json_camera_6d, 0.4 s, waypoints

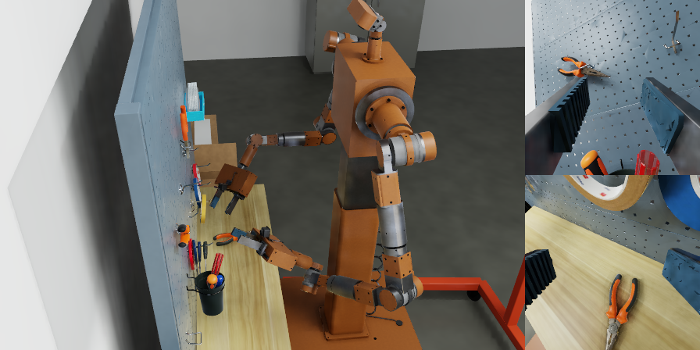R -153 120 2118, -46 88 -16, -65 -21 73, 88. L -65 174 1625, -79 -37 -48, -39 -30 87, 42. Camera 1452, 0 -83 -56
{"right": {"position": [-0.153, 0.120, 2.118], "rotation": [-0.610, -0.435, -0.662, -0.648, -0.207, 0.733], "gripper": 0.088}, "left": {"position": [-0.065, 0.174, 1.625], "rotation": [0.470, -0.878, -0.095, -0.387, -0.302, 0.871], "gripper": 0.042}}

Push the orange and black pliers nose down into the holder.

{"right": {"position": [-0.140, 0.201, 2.138], "rotation": [-0.814, -0.117, -0.570, -0.520, -0.294, 0.802], "gripper": 0.088}, "left": {"position": [-0.065, 0.174, 1.625], "rotation": [0.470, -0.877, -0.095, -0.387, -0.302, 0.871], "gripper": 0.042}}
